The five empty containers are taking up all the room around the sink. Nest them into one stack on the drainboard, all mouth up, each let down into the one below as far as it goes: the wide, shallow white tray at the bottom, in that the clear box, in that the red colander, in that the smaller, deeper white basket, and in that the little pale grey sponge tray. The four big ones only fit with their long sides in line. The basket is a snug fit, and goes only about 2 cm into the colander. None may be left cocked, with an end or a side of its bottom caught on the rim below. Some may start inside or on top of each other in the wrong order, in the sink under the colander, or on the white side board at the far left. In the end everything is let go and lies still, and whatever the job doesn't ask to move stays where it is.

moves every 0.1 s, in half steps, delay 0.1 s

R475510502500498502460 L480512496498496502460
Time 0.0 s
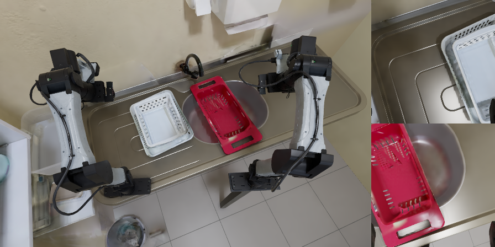C562 R580655367499589545600499505098 L421653359498588548600499506098

R450520505499494504460 L463524493497494504460
R407540510499490506460 L427546489493488507460
R380546511501490508472 L403556487494486509481
R361550516504490511480 L385562486496484513489
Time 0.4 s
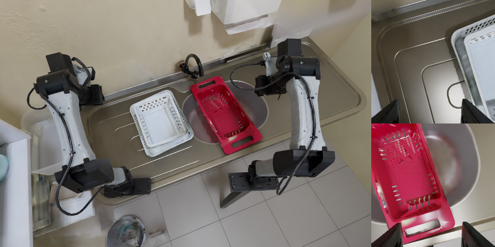C562 R569661367493591541599502513044 L413659357495590543599500513047

R358548521506494511494 L376566488495486515500
R357548527508496514500 L372566491495488517500
R354550533508498514500 L365568494495488519500
R351558538505498515500 L365572494495488519500
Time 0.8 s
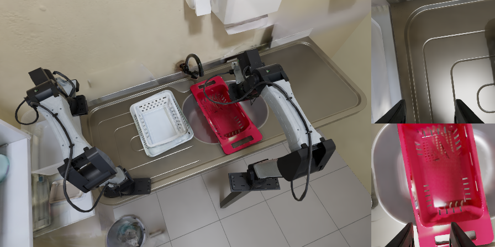C562 R541671368483591538596507527032 L391672352485592535596506527041

R349562540503498515500 L367572493495488519500
R347562540503496515500 L389566496497490518500
R345560539505494515500 L407562500497494516500
R347560540505494515500 L440554504500498512500
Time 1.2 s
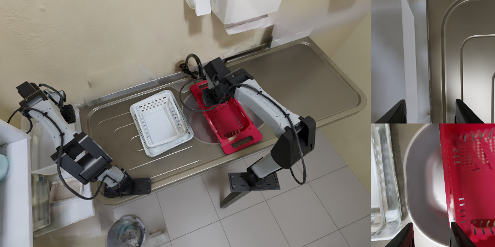C562 R520682370477591534594512533032 L376684349478593529594511534041

R346556542505492517500 L459544505502500511500
R364548543507494518500 L477526506503502509500
R379542541507496519500 L482510507503502507500
R415534530507498518500 L485500505503502507500
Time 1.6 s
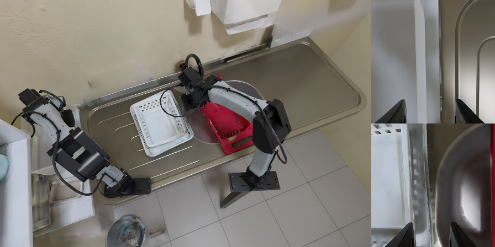C562 R496697375471591531591515539032 L371690349475592529593514534041

R442530520506500513500 L489500504
R463512514506502511500 L492502501
R479506506505502509500 L494504499
R487508502 L496504499
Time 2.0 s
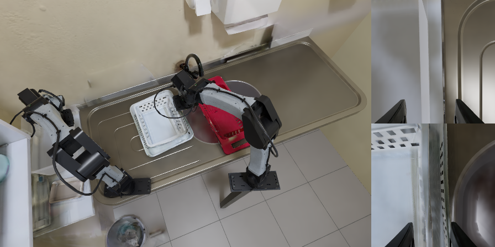C562 R490700377467588533590519540032 L370690350474592530593516534041

R490510498 L498504500
R492506499
R492506499
R494506497
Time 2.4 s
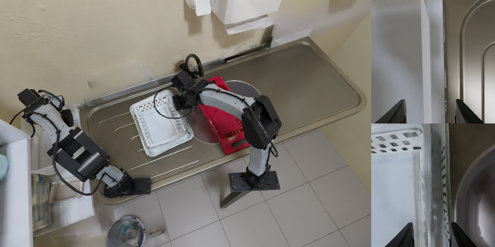C562 R490700378466588534590519539032 L369690350473592530593516534041

R496506497
R496506497
R498506498
R500504498
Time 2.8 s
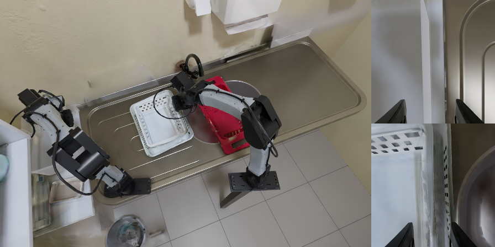C562 R489700377466588534590520539032 L369691350473592530593516534041

hold
hold
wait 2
R494522499
R489544496
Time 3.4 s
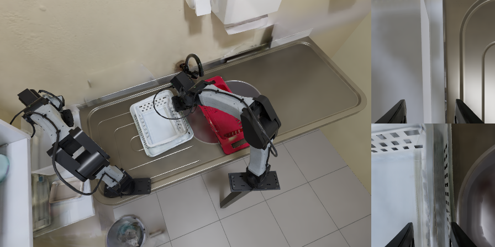C562 R489701377466588534590520539032 L369691350473592530593516534041

R485558495
R482562497
R481546505
R482534509505502505500
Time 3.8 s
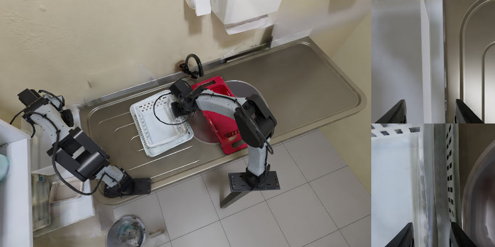C562 R488712375467589531590520539032 L369691350473592530593516534041

R486516510507502505477 L494526497
R490504508506500503477 L489552496
R494496509506500503488 L484568497
R497494508 L477566502
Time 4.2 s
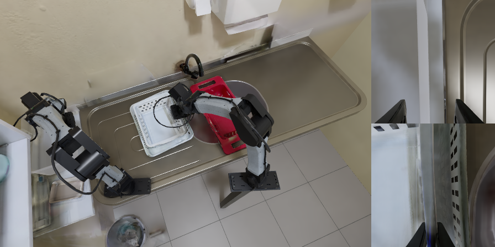C562 R486715375466588532590520540009 L370696348475593528593515534041

R497492508504500501491 L476548508505502505500
R497492508504500501491 L476536510507502507500
R497492508504502501492 L481514513509502508468
R497492506504502501492 L485500514507502505468
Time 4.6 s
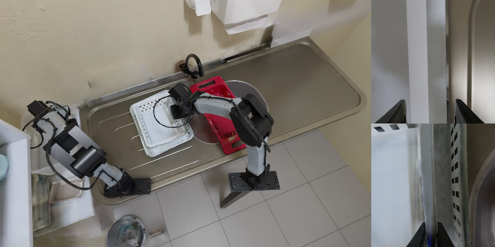C562 R486715375465588532589521540008 L368707347475593527593515534026

R497480506504502501492 L490492512507502505483
R497466506 L498494510
R499450506 L498494510504502501493
R499434506 L501494508504502501493
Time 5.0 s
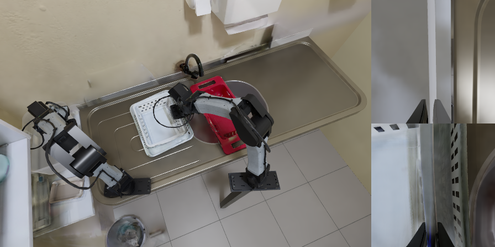C562 R486714375466588532590520540008 L366707348473592528592517535007

R499402504 L501494506504502501495
R504376501 L501494506504502501495
R534360494501504504492 L503474507504502501495
R565358487503508507493 L505456509
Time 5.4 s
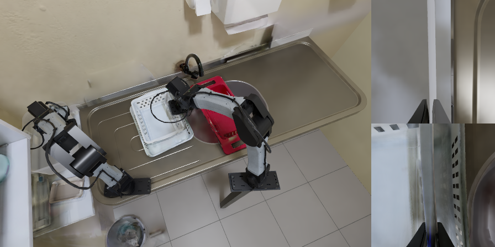C562 R485705376467588533590519539008 L366707348473592528592517535006

R617374482501514506493 L527440519
R651392484499518504493 L548424529
R679428489496520501493 L587420548507500507495
R683460488492516499493 L616414555510496510495
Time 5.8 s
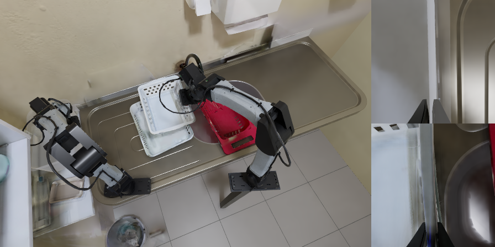C562 R505684377468586540593521530008 L375703352480594528595512530006

R679488489490512498493 L631412550510490514495
R672500492492510501493 L635420538508484514495
R665502495494506501493 L636428526504480511495
R661502498497504504493 L631428519504476511495
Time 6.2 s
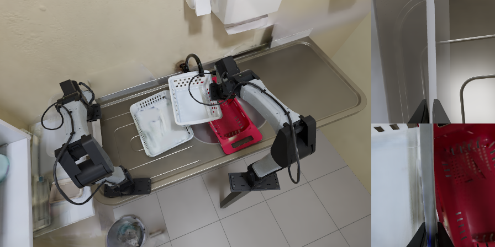C562 R533684380475588541597520517008 L399695361481593531596511525006

R654502501499502504493 L624422510504470513495
R650504500499502506493 L621418507505468515495
R646506502499500506493 L621424505503468515495
R644510503499500508493 L619438505501466514495
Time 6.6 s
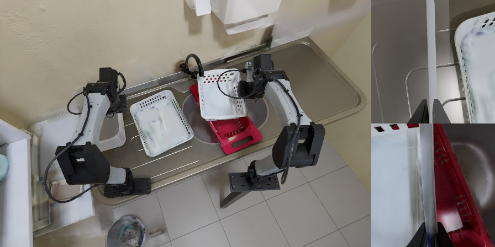C562 R567686383482588543598518503008 L431686366482593531596510525006

R643518509497498508493 L619456505499466516495
R641516517499500508493 L617462505499468516495
R640510523503500509493 L616470511501470516495
R640508523505500507493 L615474516503472517495
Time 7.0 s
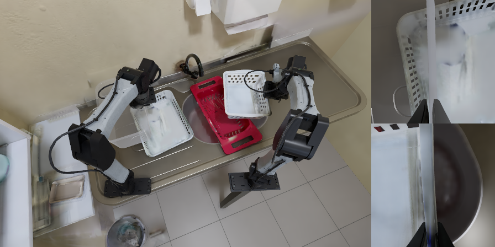C562 R595692386486590541598518494008 L460682370481595526595511529006

R640514523505502507493 L610488522505474517495
R640520521505504507493 L605500527507476518495
R639530521505506509493 L579514526507480518495
R637536520505508509493 L555522524507482519495
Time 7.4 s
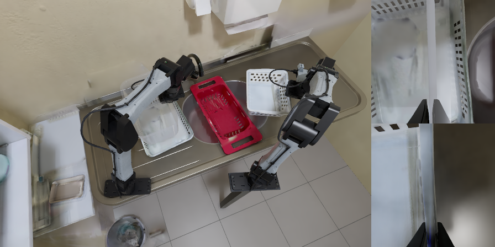C562 R623698390490590542597517486008 L486686376482595526594509534006

R625544518507508507493 L514524515507486519495
R611548516507506507493 L484524507507488519495
R573544513507502507493 L467506502509490520495
R542538516509500508493 L463494502509494520495
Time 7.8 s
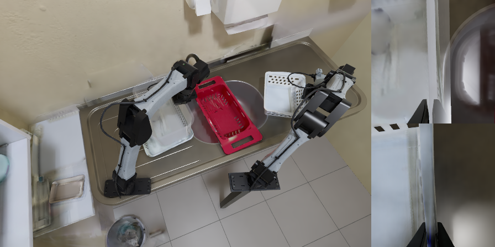C562 R643708392493591542596517478008 L492693377480595524592510537006

R512530512509498508493 L465482504511496518495
R498522512509496508493 L465480504509496518495
R493516507507496507493 L463478502509496518495
R487514502505496509493 L464476500507496518495
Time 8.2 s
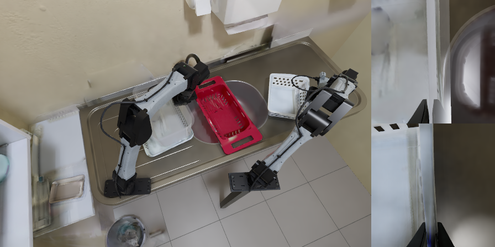C562 R649713394495590544596517478008 L492694378479595524592510539006

R484512497502496511493 L465478500507498518495
R485512495500496510493 L472478499505498515495
R483512493500498510493 L480480500506498511495
R483510493500498510493 L487482502505500505495
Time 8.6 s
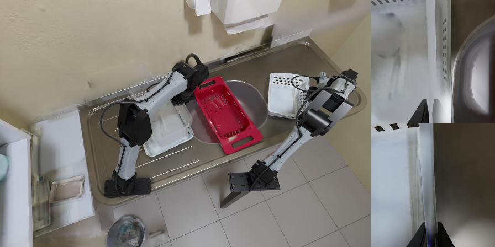C562 R649713394495589545596517478008 L489693377473593525590516540006

R485510493500498510493 L495486503
R489506494499498508493 L501486504
R491504494499498506493 L504488503
R491500496 L504492503
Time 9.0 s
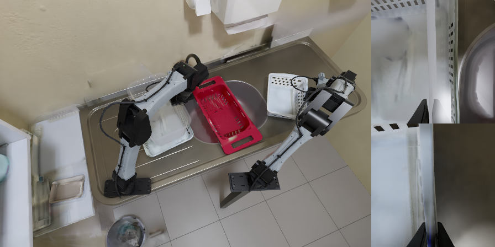C562 R647715394491589546596520480008 L487692377471592526590517540006

R494498497 L504498501
hold
hold
hold
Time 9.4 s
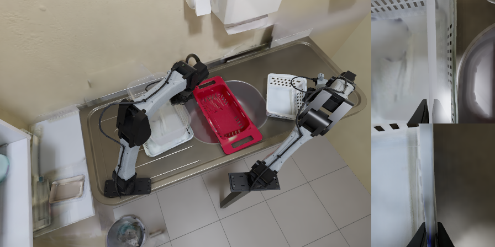C562 R646715394490589545596521480008 L487691378471592527590516541006

hold
R500498500500500500521 L499508496
R500498500500500500521 L494512491
R502498500500500500517 L490524486498500502495
R504496501 L488534486
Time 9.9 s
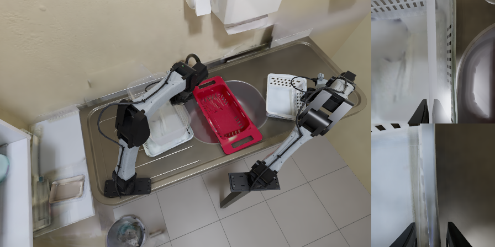C562 R646715394489589545596522480027 L487691377472592528590515541006

R508478499 L493546493
R513456498 L498554498
R516430499 L502556500
R516412499 L504556503
